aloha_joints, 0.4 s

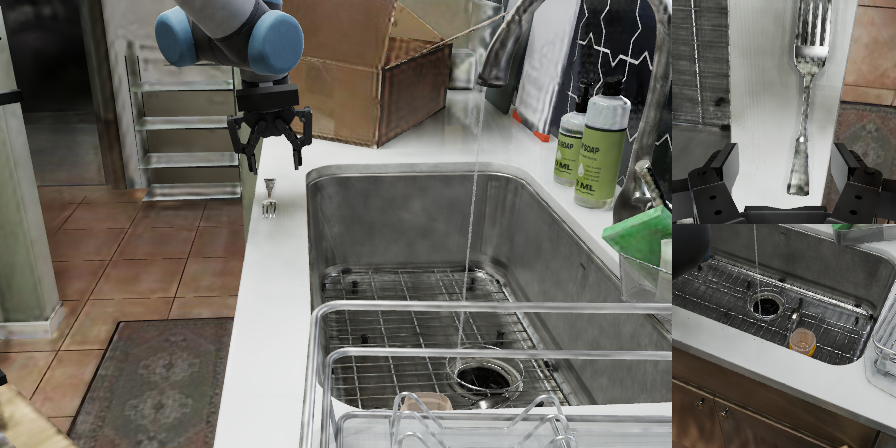R joints -184 -66 110 -143 -86 126, 601 108 302, 16 6 -99, -76 65 -8, 61. Camera -108 -659 648, 68 61 -40, 66 -75 0
[-3.216, -1.152, 1.919, -2.490, -1.499, 2.206, 0.71]

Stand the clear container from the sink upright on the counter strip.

[-3.301, -1.154, 1.777, -2.175, -1.339, 1.973, 0.92]
